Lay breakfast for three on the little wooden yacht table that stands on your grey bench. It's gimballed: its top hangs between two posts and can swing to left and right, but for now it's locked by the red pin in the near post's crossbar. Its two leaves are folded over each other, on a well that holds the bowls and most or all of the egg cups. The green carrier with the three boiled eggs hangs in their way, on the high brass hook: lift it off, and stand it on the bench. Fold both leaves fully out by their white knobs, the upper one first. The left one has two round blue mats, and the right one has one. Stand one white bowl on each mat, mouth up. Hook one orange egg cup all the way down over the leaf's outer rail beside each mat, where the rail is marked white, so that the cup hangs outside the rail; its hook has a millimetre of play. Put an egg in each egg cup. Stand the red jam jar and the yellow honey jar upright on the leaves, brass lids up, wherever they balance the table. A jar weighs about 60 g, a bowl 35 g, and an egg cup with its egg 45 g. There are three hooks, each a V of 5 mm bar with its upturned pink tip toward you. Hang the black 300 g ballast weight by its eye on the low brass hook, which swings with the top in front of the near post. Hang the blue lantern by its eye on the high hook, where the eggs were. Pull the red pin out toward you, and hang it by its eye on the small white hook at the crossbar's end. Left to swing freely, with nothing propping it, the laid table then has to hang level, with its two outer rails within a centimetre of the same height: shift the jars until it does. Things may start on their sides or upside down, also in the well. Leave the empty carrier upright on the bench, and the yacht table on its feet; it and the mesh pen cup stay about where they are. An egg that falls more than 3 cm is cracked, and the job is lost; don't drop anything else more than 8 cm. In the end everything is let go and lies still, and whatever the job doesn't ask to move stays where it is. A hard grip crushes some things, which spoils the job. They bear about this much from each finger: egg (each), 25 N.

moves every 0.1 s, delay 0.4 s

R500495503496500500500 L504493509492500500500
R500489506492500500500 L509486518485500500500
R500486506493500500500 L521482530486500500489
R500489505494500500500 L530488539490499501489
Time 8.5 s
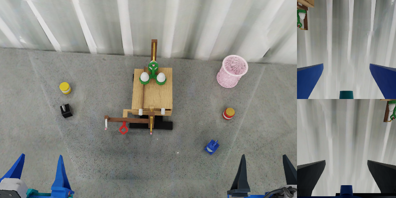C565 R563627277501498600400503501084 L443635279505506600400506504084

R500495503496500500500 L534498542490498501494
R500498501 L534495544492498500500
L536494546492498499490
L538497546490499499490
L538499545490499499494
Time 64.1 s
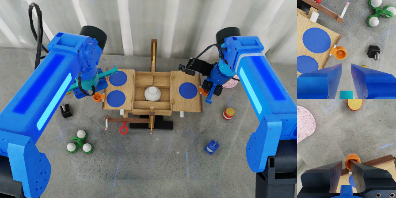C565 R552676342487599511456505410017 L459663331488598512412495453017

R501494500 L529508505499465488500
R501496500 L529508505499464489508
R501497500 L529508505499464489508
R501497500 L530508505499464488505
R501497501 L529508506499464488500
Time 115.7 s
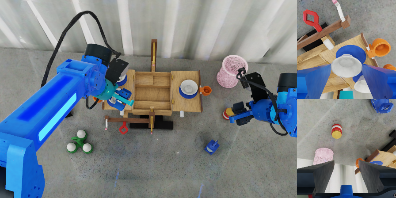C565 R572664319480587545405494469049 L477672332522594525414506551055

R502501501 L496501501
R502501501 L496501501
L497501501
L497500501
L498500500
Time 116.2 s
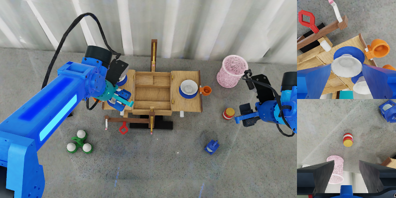C565 R577665318488590541403499475049 L476673332522594527414505551055

hold
hold
L499501500499500501516
L499501500499500500516
L500500500499500500514
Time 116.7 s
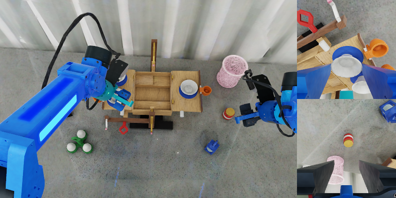C565 R578665318488591541403499475049 L476673333521594528414504551055

L502499500
L503499500
L503499500
L503499500
hold
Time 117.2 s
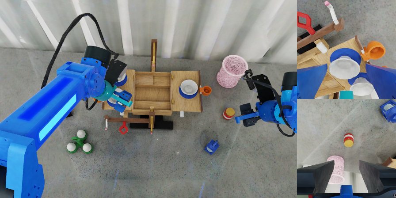C565 R578665318489590541403499475049 L475673333519594527413503550070

hold
hold
hold
L494491494
L489481488
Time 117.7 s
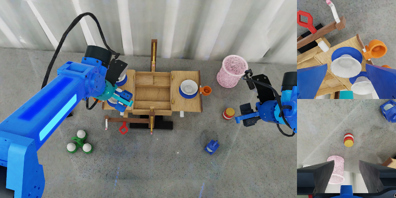C565 R578665318489590541403499475049 L475673333520594527414504551070

L474487475501500501490
L462500465501501501490
L455510460500501502494
L456508462
L458506463503502501491
L458506462503502501491
L458512463502502501494
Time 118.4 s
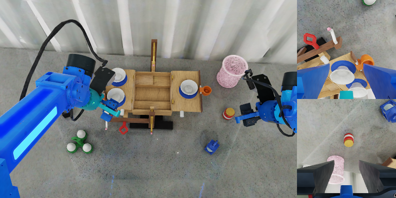C565 R578665318489590541403499475049 L465670322519595526413504550061

L460517464502503501500
L471532471502503501491
L482543479502503501492
L494539491502503501495
L499529499503502501500
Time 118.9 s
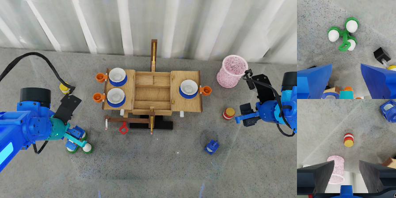C565 R578665318489590541403499475049 L444675303518595527413502550051

L501513504503501500500
L501505501
hold
hold
hold
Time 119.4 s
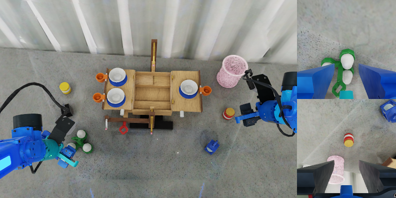C565 R578665318489590541403499475049 L437691296518595527414501552043

hold
L501505501501501499500
L502510503502501498500
L502512504
L502511504
L501506503
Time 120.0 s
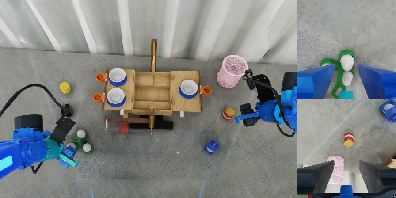C565 R578665318489590541403499475049 L437692296518594528414501552043

L500502501
L500500501501499500495
L500500500500499500495
L500500500500499500493
L500500499500500500493
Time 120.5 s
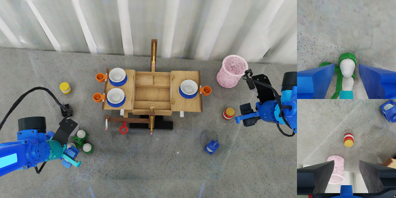C565 R578665318489590541403499475049 L438696297520594529415501553043

L500500499500500500493
L500500499500500500493
L500500500500500500493
L500500500500500500493
L500500500500500500493
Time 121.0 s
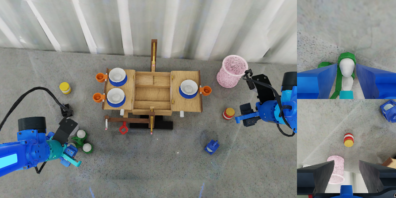C565 R578665318489590541403499475049 L438696297520593530415501552033

L500500500500500500495
L500500500500500500495
L500500500500500500506
hold
hold
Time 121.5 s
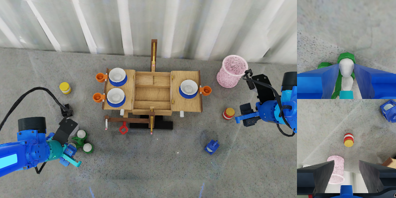C565 R578665318489590541403499475049 L438696297520593530415501552027

hold
L500493500
L500486500
L499481499
L497480498
L492477498
L487475499
L484470515
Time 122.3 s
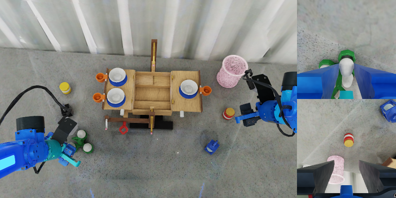C565 R578665318489590541403499475049 L438693297520593530415501552027

L483467529
L499471540499500500500
L515478542
L528486543
L529488543
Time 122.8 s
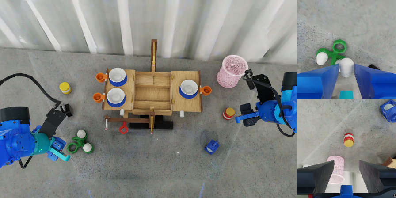C565 R578665318489590541403499475049 L433681301519593531414501551027

L531490543
L531490543499498501500
L531490543
L531490543499498502500
L527493540498498502500
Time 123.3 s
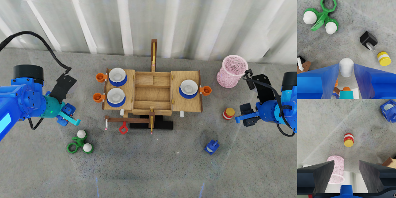C565 R578665318489590541403499475049 L442672322520593530415501553027

L524495537
L512503528498498501500
L504509522
L499513513
L498515508
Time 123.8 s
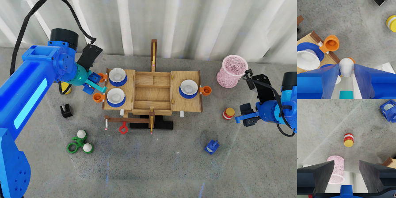C565 R578665318489590541403499475049 L457667342519593531415500552027

L498511504
L498508504
L498505503
L498505502
L498504501
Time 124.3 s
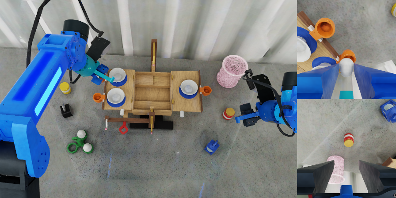C565 R578665318489590541403499475049 L461671351518594529414501552027

L498503501
L498503501
L498503501
L499503501
hold
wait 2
